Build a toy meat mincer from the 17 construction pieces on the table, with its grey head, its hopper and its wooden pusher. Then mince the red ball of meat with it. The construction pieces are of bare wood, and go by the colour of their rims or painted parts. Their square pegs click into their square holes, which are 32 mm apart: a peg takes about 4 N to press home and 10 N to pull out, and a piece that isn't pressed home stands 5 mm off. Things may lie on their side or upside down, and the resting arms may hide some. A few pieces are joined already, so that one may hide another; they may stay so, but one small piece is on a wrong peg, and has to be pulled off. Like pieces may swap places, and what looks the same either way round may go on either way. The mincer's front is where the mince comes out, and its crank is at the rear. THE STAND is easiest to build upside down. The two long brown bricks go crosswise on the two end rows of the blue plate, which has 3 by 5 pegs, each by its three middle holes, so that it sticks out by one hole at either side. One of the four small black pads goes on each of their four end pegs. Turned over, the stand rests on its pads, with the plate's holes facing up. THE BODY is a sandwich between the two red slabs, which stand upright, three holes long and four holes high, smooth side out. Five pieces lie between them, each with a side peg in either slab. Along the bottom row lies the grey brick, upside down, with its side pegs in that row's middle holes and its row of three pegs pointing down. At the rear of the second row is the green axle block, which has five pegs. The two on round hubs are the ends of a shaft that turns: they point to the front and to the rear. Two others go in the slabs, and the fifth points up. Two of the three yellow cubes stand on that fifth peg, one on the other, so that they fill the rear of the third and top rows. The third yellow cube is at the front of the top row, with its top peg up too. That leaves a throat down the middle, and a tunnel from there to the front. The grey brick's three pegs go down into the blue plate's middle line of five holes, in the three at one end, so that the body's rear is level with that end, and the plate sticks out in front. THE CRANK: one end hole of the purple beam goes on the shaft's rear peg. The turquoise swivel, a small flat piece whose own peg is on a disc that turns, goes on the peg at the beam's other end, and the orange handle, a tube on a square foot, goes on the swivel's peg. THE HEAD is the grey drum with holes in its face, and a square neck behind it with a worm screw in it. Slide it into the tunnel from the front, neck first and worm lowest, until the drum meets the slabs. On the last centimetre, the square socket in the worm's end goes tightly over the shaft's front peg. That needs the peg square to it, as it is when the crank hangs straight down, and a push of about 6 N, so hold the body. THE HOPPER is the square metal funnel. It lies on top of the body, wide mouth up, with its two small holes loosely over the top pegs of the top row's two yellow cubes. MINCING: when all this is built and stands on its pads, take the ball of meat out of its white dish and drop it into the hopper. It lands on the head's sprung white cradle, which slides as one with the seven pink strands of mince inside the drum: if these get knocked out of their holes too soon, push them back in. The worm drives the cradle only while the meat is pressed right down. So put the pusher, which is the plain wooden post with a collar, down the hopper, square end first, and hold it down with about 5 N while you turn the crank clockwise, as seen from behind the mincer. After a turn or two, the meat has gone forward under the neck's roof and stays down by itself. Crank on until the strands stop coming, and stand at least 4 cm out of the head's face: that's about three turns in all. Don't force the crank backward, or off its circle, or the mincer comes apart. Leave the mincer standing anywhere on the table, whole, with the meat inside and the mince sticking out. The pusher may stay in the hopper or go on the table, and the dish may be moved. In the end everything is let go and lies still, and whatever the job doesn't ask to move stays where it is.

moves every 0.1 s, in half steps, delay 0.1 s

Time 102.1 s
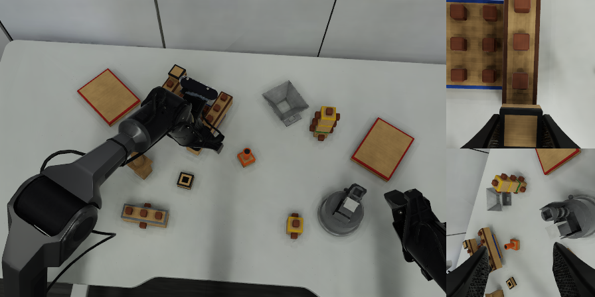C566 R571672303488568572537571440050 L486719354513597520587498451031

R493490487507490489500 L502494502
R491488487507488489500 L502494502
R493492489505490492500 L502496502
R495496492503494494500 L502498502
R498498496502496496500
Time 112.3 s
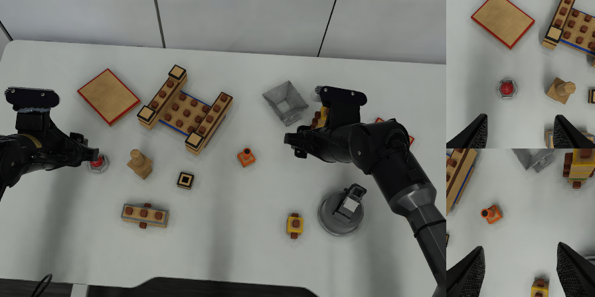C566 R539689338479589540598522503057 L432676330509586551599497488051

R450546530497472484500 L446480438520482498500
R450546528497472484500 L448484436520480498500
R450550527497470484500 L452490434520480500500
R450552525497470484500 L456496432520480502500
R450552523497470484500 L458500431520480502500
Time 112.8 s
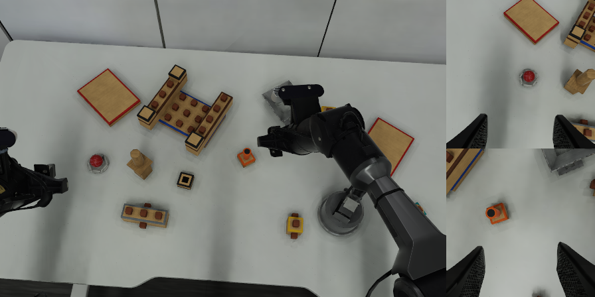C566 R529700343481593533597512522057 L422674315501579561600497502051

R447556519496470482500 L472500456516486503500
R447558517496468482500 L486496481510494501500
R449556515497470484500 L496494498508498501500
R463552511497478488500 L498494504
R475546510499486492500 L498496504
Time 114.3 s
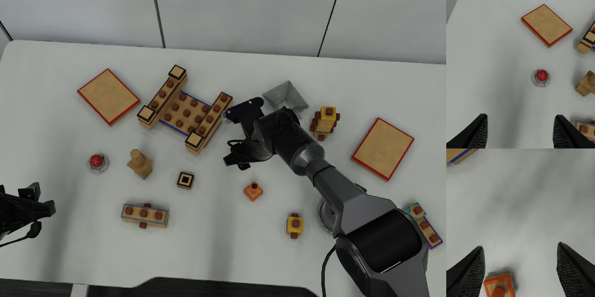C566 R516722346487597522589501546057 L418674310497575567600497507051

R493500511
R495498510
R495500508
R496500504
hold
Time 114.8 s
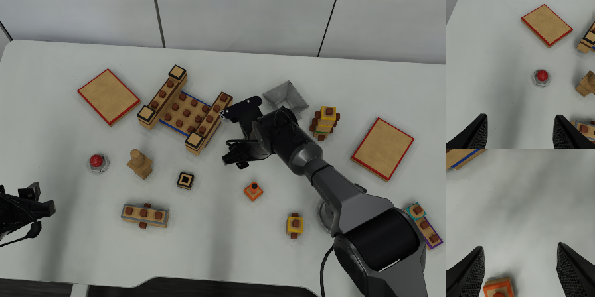C566 R516722347486596524588501547057 L418674310497575567600497507051

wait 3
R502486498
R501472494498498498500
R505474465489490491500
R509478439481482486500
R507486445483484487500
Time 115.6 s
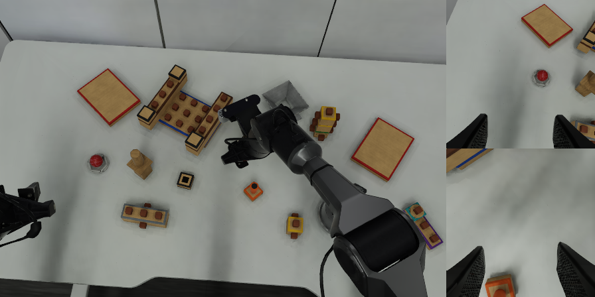C566 R515720345487597522587500549057 L418674310497575567600497507051

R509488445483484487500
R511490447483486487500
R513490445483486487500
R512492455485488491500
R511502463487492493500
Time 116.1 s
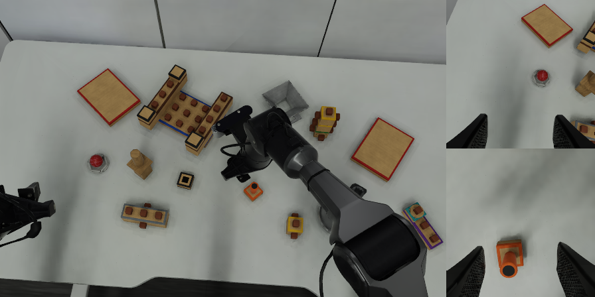C566 R516718336493599511581499559057 L418674310497575567600497507051

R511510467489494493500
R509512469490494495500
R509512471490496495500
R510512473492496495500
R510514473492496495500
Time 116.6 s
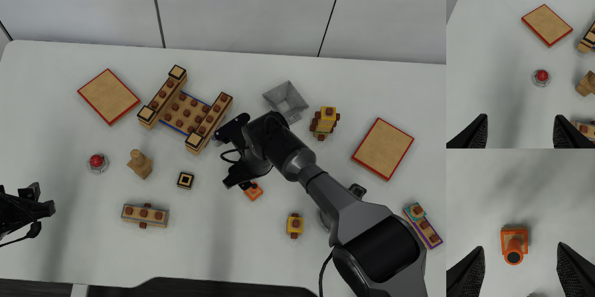C566 R517720332495600507578499562057 L418674310497575567600497507051

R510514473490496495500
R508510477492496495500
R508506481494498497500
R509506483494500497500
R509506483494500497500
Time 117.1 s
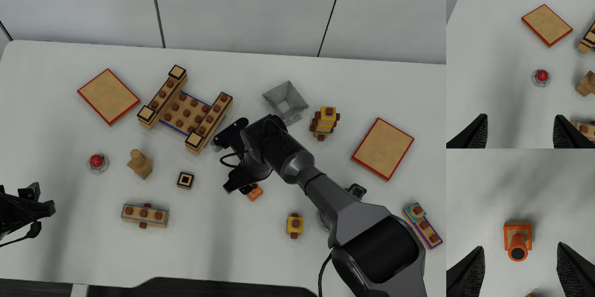C566 R517721330497600505577500564057 L418674310497575567600497507051

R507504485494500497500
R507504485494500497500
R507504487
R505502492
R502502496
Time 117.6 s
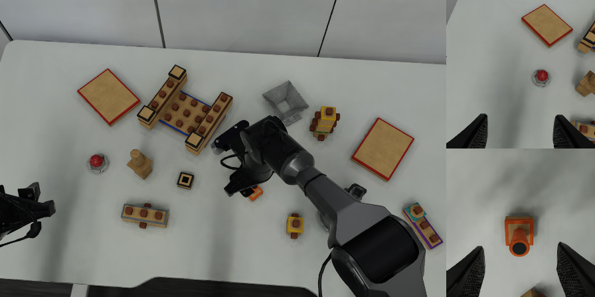C566 R518722329498600502577500564057 L418674310497575567600497507051

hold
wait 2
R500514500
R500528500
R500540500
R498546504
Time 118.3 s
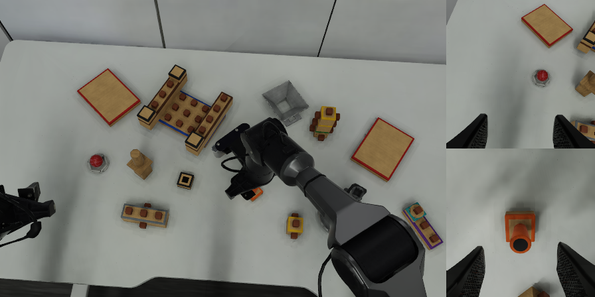C566 R518725327499600500577500564057 L418674310497575567600497507051

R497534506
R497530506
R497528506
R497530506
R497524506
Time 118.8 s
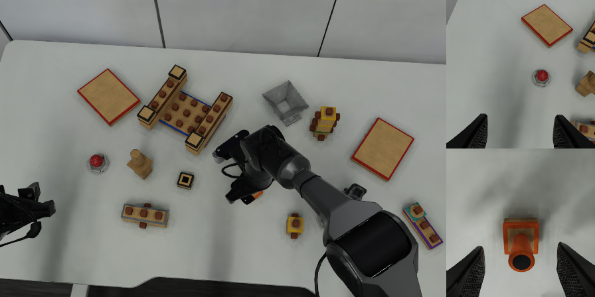C566 R518730327499600500577500564057 L418674310497575567600497507051

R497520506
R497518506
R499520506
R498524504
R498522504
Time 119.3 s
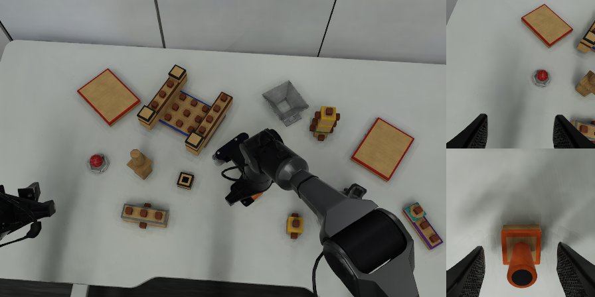C566 R518734327499600500577500564057 L418674310497575567600497507051

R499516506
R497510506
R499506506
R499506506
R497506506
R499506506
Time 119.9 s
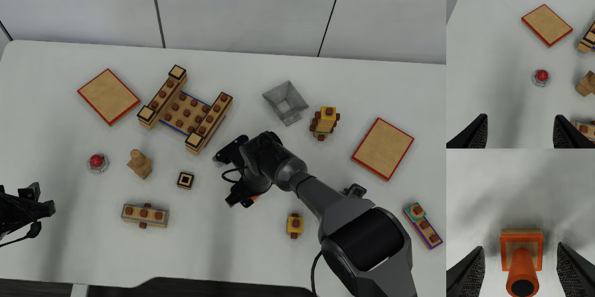C566 R518735327499600500576500564057 L418674310497575567600497507051

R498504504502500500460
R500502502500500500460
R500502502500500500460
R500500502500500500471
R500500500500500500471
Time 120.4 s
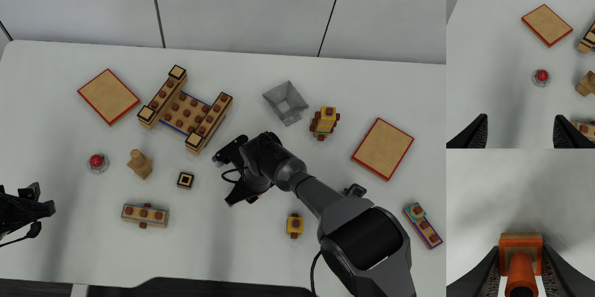C566 R518736328499600501576500564031 L418674310497575567600497507051

R500500500500500500471
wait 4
R502474502
R502448504
R530424523504502502490
R558406541510504505490
R575412550513506507490
R579426549512506505490
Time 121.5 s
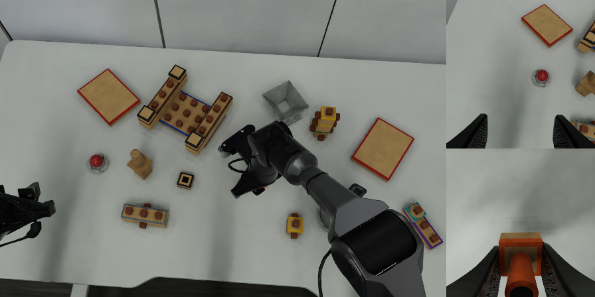C566 R523727332497600503577500564031 L418674310497575567600497507051

R574438542512506505490
R548456526508504503490
R552458521508502501490
R560458521508504501490
R573454526510504501490
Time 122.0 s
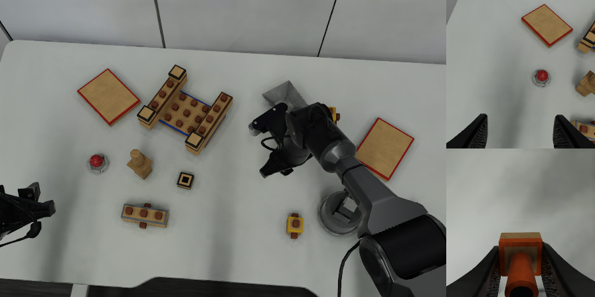C566 R536718340495599511579497561031 L418674310497575567600497507051

R558464517508504501490
R561468511506504499490
R569468506506504499490
R579464507506504499490
R561470507506504499490
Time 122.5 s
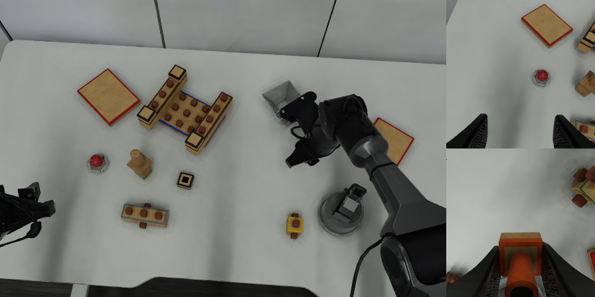C566 R550713343496599515581495558031 L418674310497575567600497507051

R562474502
R570476496504504498490
R582476493504504498490
R562478495504504498490
R561482489502504498490
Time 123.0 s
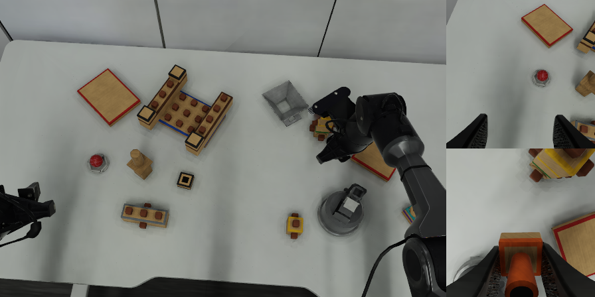C566 R563710344497599517583493555031 L418674310497575567600497507051

R569486484500504498490
R582488477500506498490
R588492470498506498490
R585496462496506498490
R581500461496506498490
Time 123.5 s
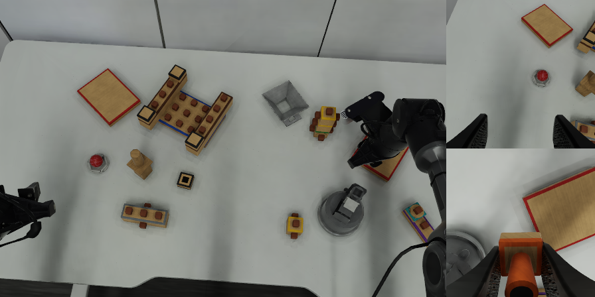C566 R578709340499599515585493553031 L418674310497575567600497507051

R554498471
R549500468498504498490
R553504459496504498490
R562508450494504499490
R547504464
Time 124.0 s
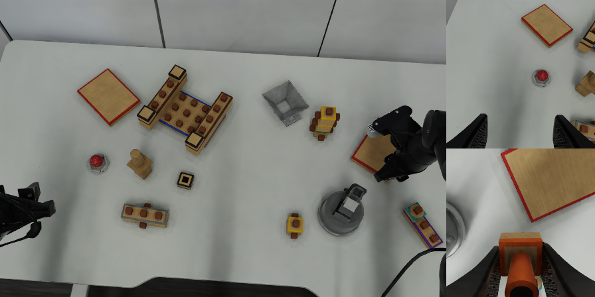C566 R591712331500600509587495550031 L418674310497575567600497507051

R545506460496504500490
R546508454494504501490
R550510447492504501490
R540508458494502501490
R527514469496502500490
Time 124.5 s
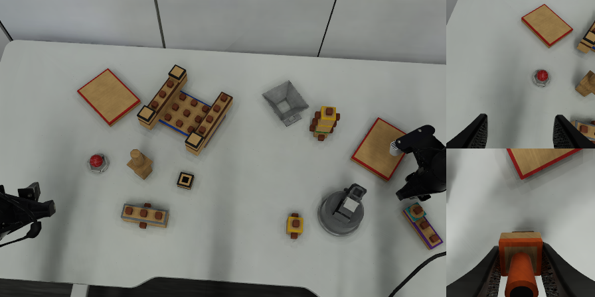C566 R600716322500600503588499547031 L418674310497575567600497507051

R516520478
R513522483
R511522487500500500490
R511518489
R509516491
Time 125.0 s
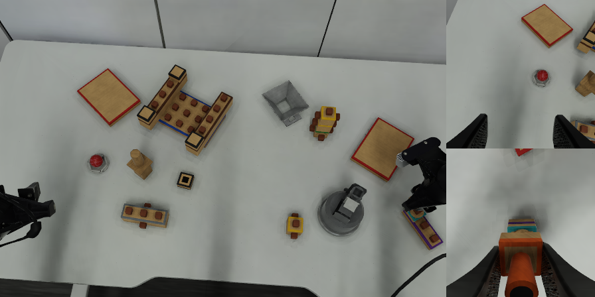C566 R602720318499600502588499547031 L418674310497575567600497507051

R507516491
R507518491498502502490
R507518491
R505514492
R501508494
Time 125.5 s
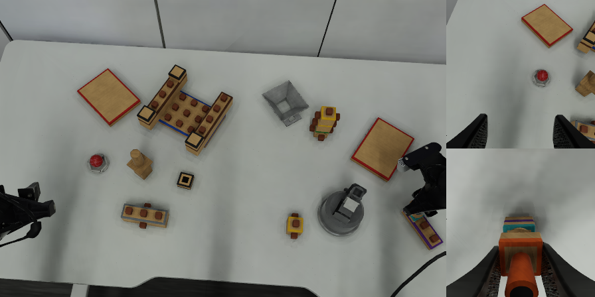C566 R604723317499600502588500547031 L418674310497575567600497507051

R500502496
hold
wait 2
R502502496
R503506494
R502504496
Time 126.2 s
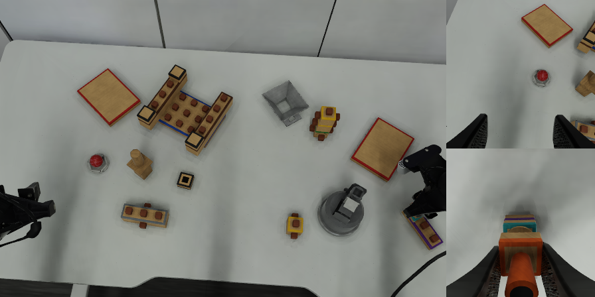C566 R604724316499600501588500547031 L418674310497575567600497507051

hold
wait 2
R498504498498500500490
R498510496496500500490
R498510496
R498510498
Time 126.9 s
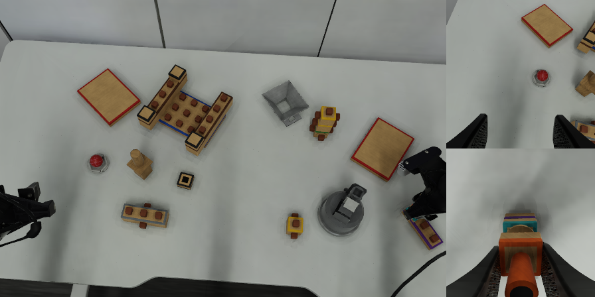C566 R604725315499600500588501547031 L418674310497575567600497507051

R498506498
R498504498
R498504498
R498504498
R498504498
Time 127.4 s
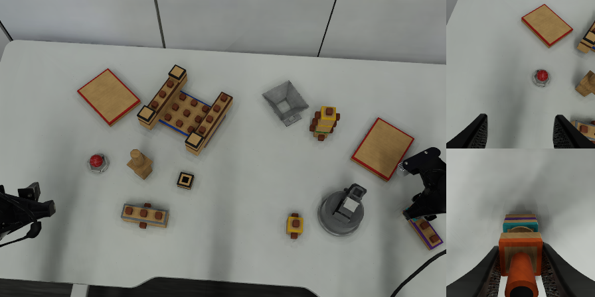C566 R604726316499600500588501547031 L418674310497575567600497507051

hold
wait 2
R500508496498500500490
R497516492496500502490
R495520492
R495520492
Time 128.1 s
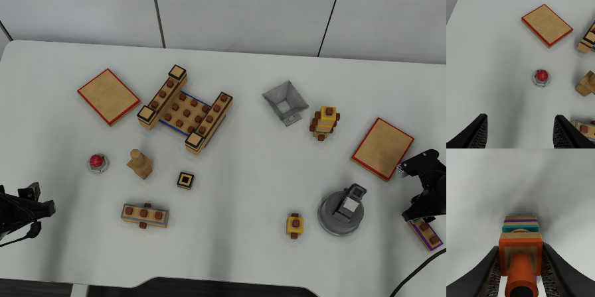C566 R604727315498600499588502547031 L418674310497575567600497507051

R495522490496500502490
R495524488
R493526487494500503490
R493528487494498503490
R493526487494500503490
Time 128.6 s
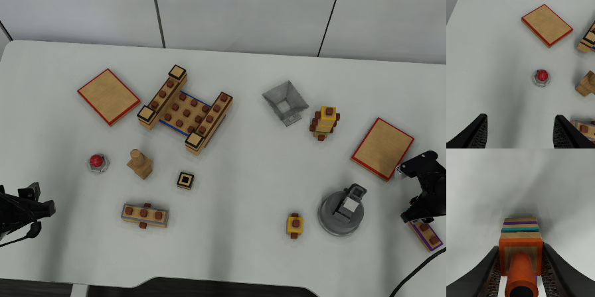C566 R604728315498600499588502547031 L418674310497575567600498507051

R495526486494500503490
R495526486494500503490
R495526486494500503490
R493526487494500503490
R493526487494500503490
R495526486494500503490
R495526486494500503490
R497508494498500500490
R500490504502500500490
R500492502502500500521
R500496500500500500521
R500496502500500500518
R500496502
R500496502
R500496502
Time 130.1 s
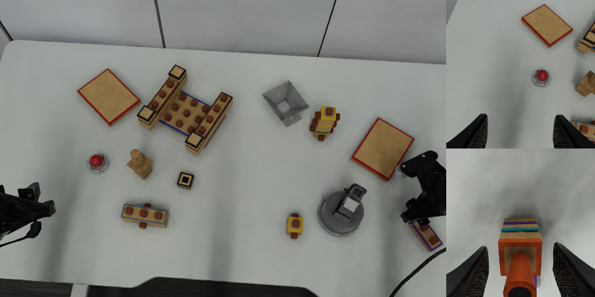C566 R604728315498600500589502546051 L418674310497575567600498507051

R500496502
R502472502
R502448504
R490418521506496499500
R479400538510492501500
R461418554516486503507
R449442563518484502507
